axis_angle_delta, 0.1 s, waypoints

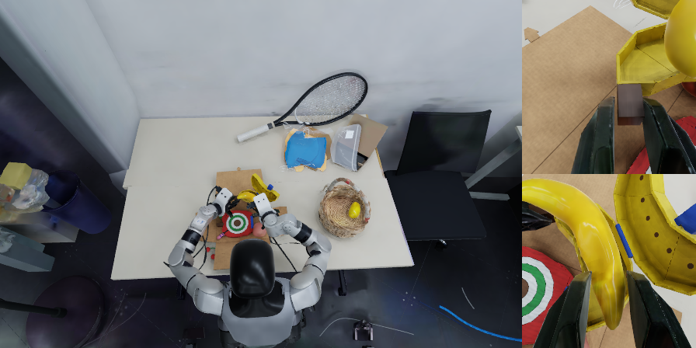R 349 -26 129, 76 23 -61, 36 -93 10, 23. L 406 70 82, 59 -65 -47, -74 -67 -1, 16. Camera -118 -13 1174, 50 -2 -86, -5 -100 -1

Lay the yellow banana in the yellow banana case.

right position: 0.6 0.7 0.6; rotation: 0.20 0.58 -0.79 1.0; gripper: 0.4
left position: 0.0 0.0 0.0; rotation: 0.71 0.69 -0.13 0.2; gripper: 0.0
